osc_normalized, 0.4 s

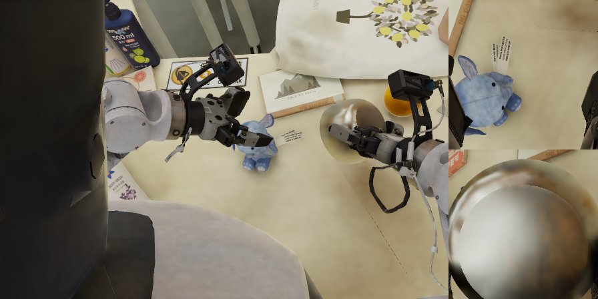R 405 -158 127, 61 66 -43, 27 -68 -68, 110. L 403 10 167, 31 -70 -65, -83 -53 17, 89. Camera 5 -181 852, 43 30 -85, 14 -95 -27

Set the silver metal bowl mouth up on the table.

[-0.100, -0.045, 0.134, 0.436, 0.095, -0.076, -0.14, -0.049, -0.156, 0.105, -0.216, 0.005, -0.042, 0.34]
